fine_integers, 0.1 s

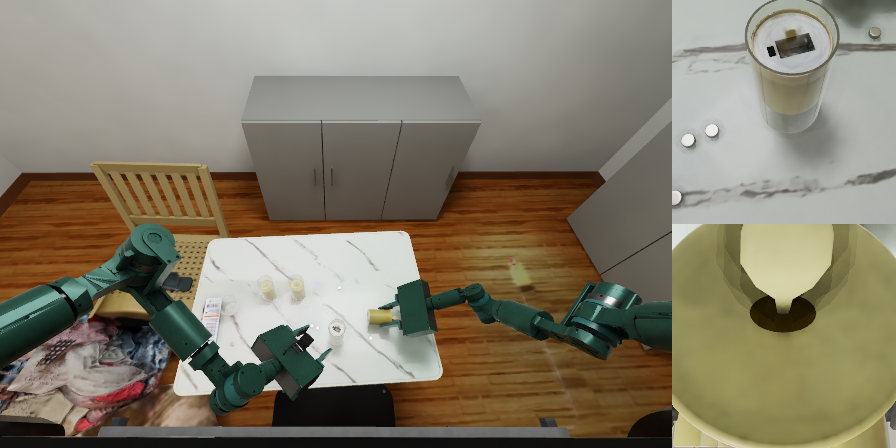R 371 -160 48, 0 70 -71, -100 0 -1, 49. L 266 50 167, 51 -49 -70, -70 -71 -1, 80. Base. Camera 60 0 984, 59 0 -81, 0 -100 1
37055,-16041,4779,-17641,17593,7201,4936,26628,4961,16666,24618,-10150,10308,7969,0,0,0

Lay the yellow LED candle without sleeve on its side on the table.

37240,-15882,4617,-17533,17661,7184,824,26627,4964,16665,24629,-10150,10328,7964,-4,-5,2
